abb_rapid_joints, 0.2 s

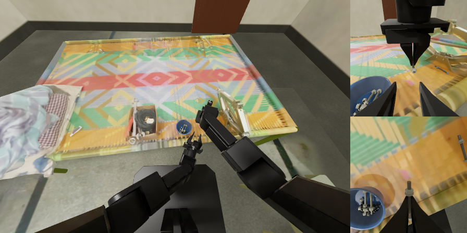R joints -15 11 34 -80 -19 -52 76, 509 -170 91, 16 -9 -98, -36 -93 3, 3. L joints 2 6 -59 53 18 30 36, 431 -122 90, 91 -41 -1, -41 -91 -1, 34. Torso joints 120. Base. Camera 216 25 699, 48 -4 -87, -3 -100 3
T_ROB_R: MoveAbsJ [-15.2,10.8,34.4,-79.6,-19.3,-51.9,75.8], vmax, fine, tool0;
T_ROB_R: g_MoveTo 3.3;
T_ROB_L: MoveAbsJ [1.8,6.2,-59.1,52.5,18.4,30.3,36.0], vmax, fine, tool0;
T_ROB_L: g_MoveTo 34.1;
Set_torso [120.0];
Set_base [0.0,0.0,0.0];

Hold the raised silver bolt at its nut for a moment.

T_ROB_R: MoveAbsJ [-14.0,9.0,34.5,-81.2,-16.3,-56.4,76.5], vmax, fine, tool0;
T_ROB_R: g_MoveTo 0.0;
T_ROB_L: MoveAbsJ [2.8,6.8,-58.9,51.0,18.7,30.0,36.1], vmax, fine, tool0;
T_ROB_L: g_MoveTo 34.7;
